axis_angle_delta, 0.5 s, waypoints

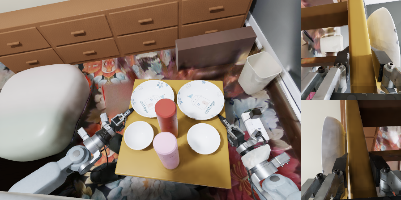R 413 -342 375, 85 52 -8, -4 -9 -99, 28. L 444 12 368, 76 -64 -4, -4 -11 99, 28. Camera 100 -183 1052, 49 16 -85, 10 -99 -13

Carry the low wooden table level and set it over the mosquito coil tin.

right position: 0.7 0.1 -0.8; rotation: 0.33 -0.94 0.05 2.8; gripper: 0.0
left position: 0.4 -0.4 0.1; rotation: -0.56 -0.83 -0.02 3.9; gripper: 0.0
